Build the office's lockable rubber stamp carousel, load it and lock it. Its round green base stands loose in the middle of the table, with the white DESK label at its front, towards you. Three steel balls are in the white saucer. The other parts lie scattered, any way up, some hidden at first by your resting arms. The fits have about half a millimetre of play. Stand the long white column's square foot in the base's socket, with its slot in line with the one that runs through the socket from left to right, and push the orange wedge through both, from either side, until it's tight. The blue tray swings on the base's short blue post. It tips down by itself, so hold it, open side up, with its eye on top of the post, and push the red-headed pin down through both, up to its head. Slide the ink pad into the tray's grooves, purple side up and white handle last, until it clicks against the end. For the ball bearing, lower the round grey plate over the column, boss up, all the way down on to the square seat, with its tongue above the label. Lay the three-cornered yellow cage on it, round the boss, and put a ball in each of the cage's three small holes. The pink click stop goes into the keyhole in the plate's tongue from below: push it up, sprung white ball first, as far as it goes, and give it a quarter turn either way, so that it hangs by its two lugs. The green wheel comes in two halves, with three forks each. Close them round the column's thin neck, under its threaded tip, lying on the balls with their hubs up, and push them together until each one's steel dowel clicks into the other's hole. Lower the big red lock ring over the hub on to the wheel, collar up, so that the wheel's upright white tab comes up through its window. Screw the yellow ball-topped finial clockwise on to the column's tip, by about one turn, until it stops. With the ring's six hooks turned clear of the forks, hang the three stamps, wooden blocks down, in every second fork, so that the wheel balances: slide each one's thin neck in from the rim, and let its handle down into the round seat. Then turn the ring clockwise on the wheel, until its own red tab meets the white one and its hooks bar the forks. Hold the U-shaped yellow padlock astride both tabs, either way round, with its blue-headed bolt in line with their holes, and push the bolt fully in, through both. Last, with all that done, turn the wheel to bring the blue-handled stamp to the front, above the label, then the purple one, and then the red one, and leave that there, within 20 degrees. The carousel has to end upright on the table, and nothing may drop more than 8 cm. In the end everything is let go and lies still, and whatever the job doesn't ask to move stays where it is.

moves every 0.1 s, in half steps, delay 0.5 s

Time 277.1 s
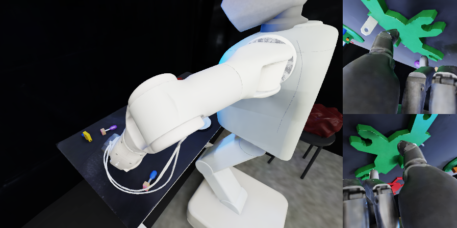C538 R581646512475596494525500403055e659540491 L443646373512587549403499525055e495546307

R503506500 L502508497
R503506500 L502508497
R502506501 L501506498
R502506501 L503506500
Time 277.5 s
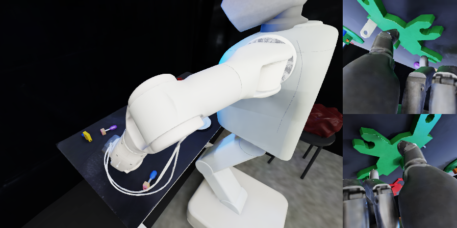C538 R581647512475596494525500403055e658539492 L443647373512587549403499525055e495546307

R503506502 L502506497
R503506502e482492507 L502506497
R502504501e480492510 L501506498
R500502500503498500500 L501506498
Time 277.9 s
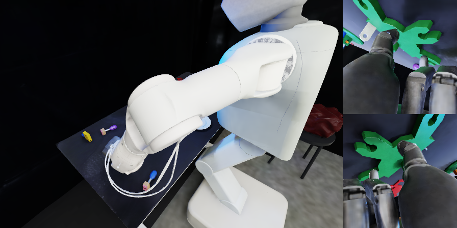C538 R582648512475596494525500403055e656539493 L444648372512587549403499525055e494547308

R500506500 L502506501
R500508500 L500506503
R498506499 L500506503
R498506499 L500506503
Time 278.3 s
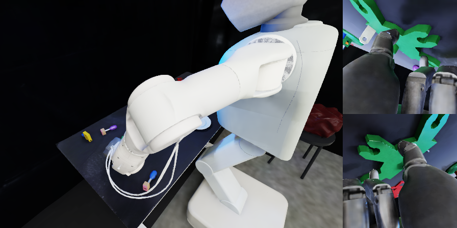C538 R582649513475596493525500403055e654538494 L444650371512587549403499525055e494547308

R497508500 L502506504
R498504499 L500504503
R500504500 L500504503
R500506500 L499506504
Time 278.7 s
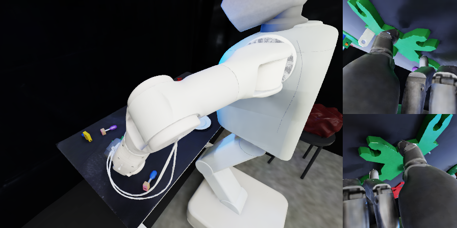C538 R582650513475597495526501403055e652538495 L445651372512587549403499525055e494548309

R498506499 L499506504
R498504499 L500504503
R499504502 L499504502
R499502502498500499460 L499502502502500501460
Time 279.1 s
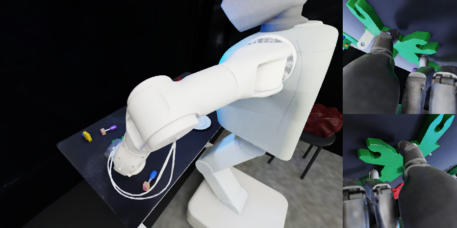C538 R582651513475597495526501403055e650538496 L445652372512587549403499525055e493548310

R500502500498500499460 L500500500502500501460
R500500500500500500468 L498502499500498500468
R501502498500500500473 L500500500500498500472
R501502498500500500473 L498500499500498500472
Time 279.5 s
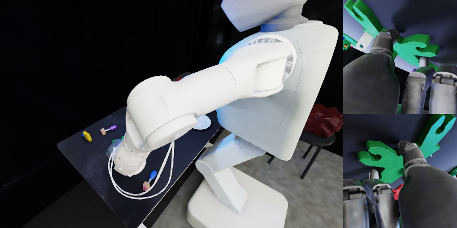C538 R582652513475597495526501403055e649539496 L445653373512587549403499525055e493549311

R500500500500500500473 L500500500500500500472
hold
hold
hold
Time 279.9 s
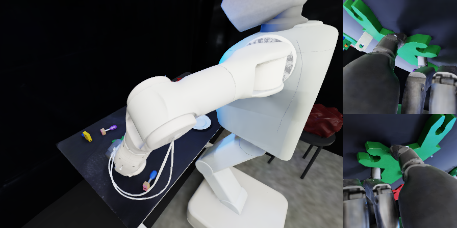C538 R582653513475597494526501403031e649539496 L445653373512586549403499525032e493549311

L500474503
L502446504
L514438528502496501490
L529442551
L539442566500496500490
L540444571500494500490
L540444574502494501490
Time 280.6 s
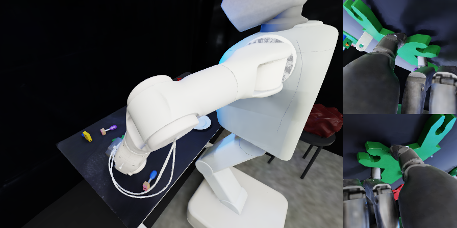C538 R582653513475597494526501403031e649539496 L446650373512586549403499525032e494547309

L543444574502494501490
L543444574
L543444574500496500490
L524468542
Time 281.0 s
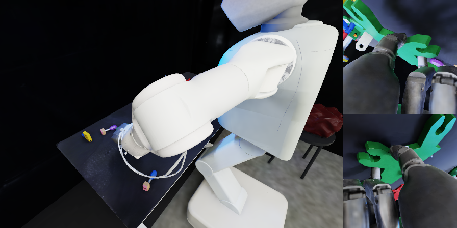C538 R582653513475597494526501403031e649539496 L453638385510586549402499522032e498544302

L506492512
hold
hold
hold
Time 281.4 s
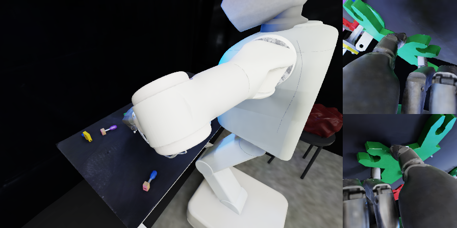C538 R582653513475597494526501403031e649539496 L462626400508586550402499517032e498542303

R496472499
R491444498500498500490
R458434494502484501490
R427434488502474501490
R412436485500468500490
R409440483500466500490e444458516
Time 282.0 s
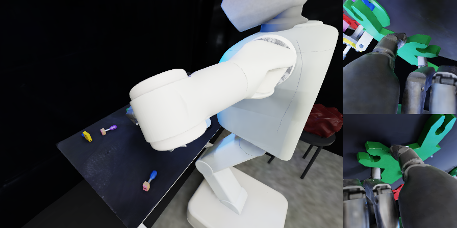C538 R582652513475597494526501403031e649538496 L464624404508586550401499517032e496542304

R408442480502466501490e439458515
R410442481502466501490
R409440483500466500490
R407440481500466500490
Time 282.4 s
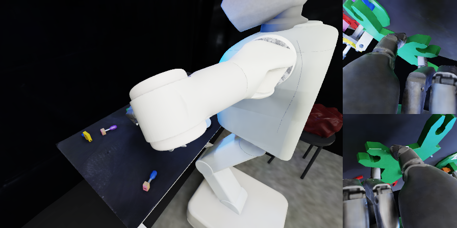C538 R571639510476597491539501408031e653533494 L464624404508586550401499517032e496542304

R408442480500466500490
R410444481500466500490
R408442480500466500490
R409442478500466500490
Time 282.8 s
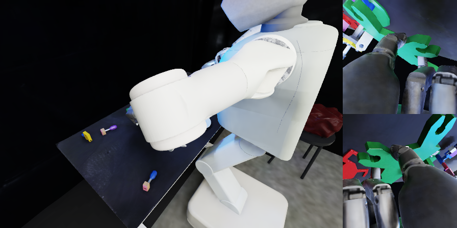C538 R552626506479597485561501421031e641525497 L464624404508586550401499517032e496542304

R409442478500466500490
R408442480500466500490
R409442478500466500490
R408444477500466500490
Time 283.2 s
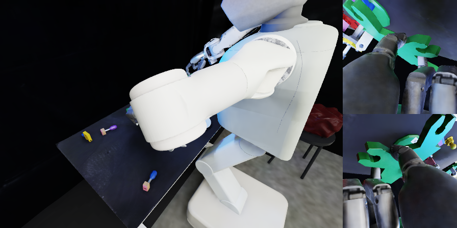C538 R533613503483597480579501439031e627519497 L464624404508586550401499517032e496542304

R446468485500482500490
R488492493
hold
hold
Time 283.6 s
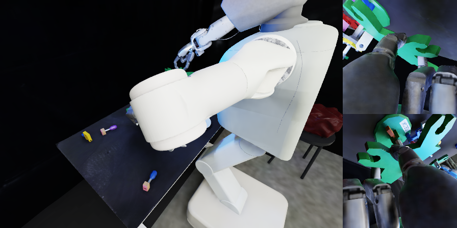C538 R514601499489597477592501460031e612516495 L464624404508586550401499517032e496542304

hold
L503496510e495498506
L516486536504502498490e482492524
L531476570508506496490e469480549
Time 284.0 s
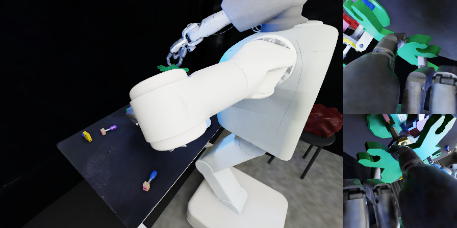C538 R505595496491597476596501471031e602516492 L464624404508586550401499517032e496541305

L545468590509506494490e458468574
L556464596508506496490e460456592
L560464591504506498490e466444604
L558470577e477436609
L549476558496500502490e491432607
L536482539492498504490e502432598
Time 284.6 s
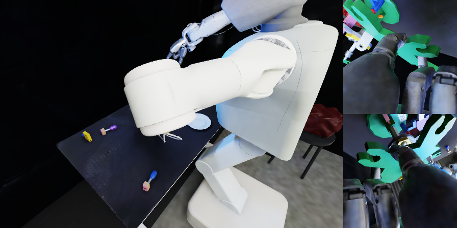C538 R505595496491597476596501471031e603516492 L468620414511584553402501518032e492538312

L525486523490496507490e513440584
L515488513491496508490e514454562
L508494506496498505490e511472535
Le505490514
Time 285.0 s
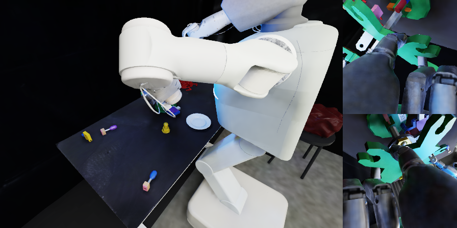C538 R505595496491597476596501471031e603516492 L480614431513582555402502520032e486527333

hold
hold
hold
hold
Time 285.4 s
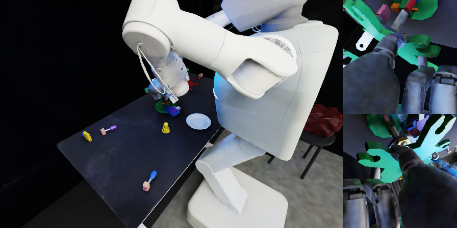C538 R505595496491597476596501471031e603516492 L485611436508586550401500517032e487516349

R493508500500496500490e492510501
R475528497502490501490e473534503
R462550492502484501490e458558504
R461564489500482500490e453574500
R469566488498486499490e460572498
R483548490498492499490e475550497
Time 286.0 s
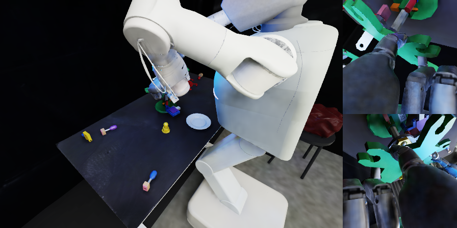C538 R504595497491597476596501471031e602517493 L485611436508586550401499517032e488515350

R494520495e490520497
R498504499
hold
hold
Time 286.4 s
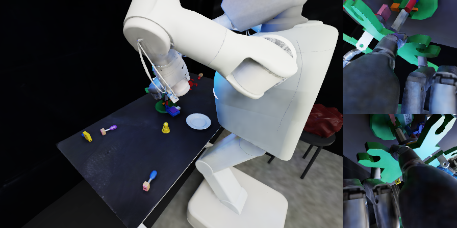C538 R497606496493597476598502481031e595528493 L485611436508586550401499517032e488515350

hold
L499498504
L500498507
L501500508e508486526
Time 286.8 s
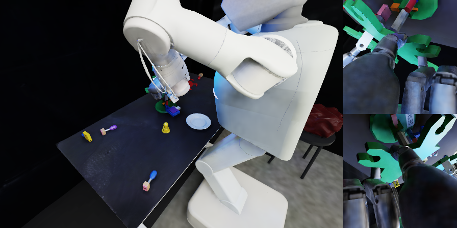C538 R496610495494597475599502484031e592533493 L485611436508586550401499517032e488515351

L502502507e510482530
L501500508
L500500507
L500500507
L501500506e509486524
L502500507e512484528
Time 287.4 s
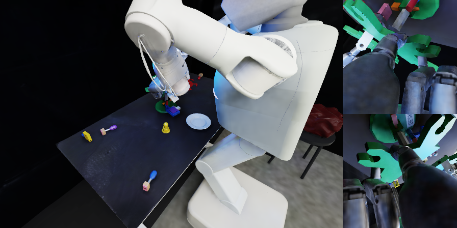C538 R496610495494597475599502484031e592533492 L485611437508586550401499517032e489513353

L501498508
L500500507
L501500508
L501502506e509492519
